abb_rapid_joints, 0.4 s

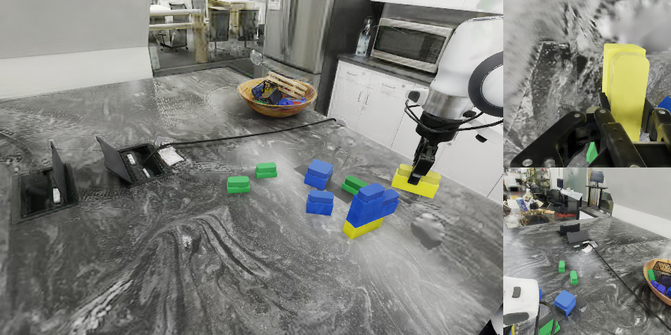R joints -15 -35 -3 -158 -2 123 -22, 321 -107 108, -1 1 -100, -7 100 1, 31. Camera 375 574 499, 43 -70 -57, -84 -55 4
MoveAbsJ [-15.2,-35.1,-3.4,-158.0,-1.9,122.7,-22.1], vmax, fine, tool0;
g_MoveTo 31.0;

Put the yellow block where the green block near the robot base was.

MoveAbsJ [-17.7,-43.8,-4.2,-167.7,-3.2,124.3,-20.7], vmax, fine, tool0;
g_MoveTo 0.1;
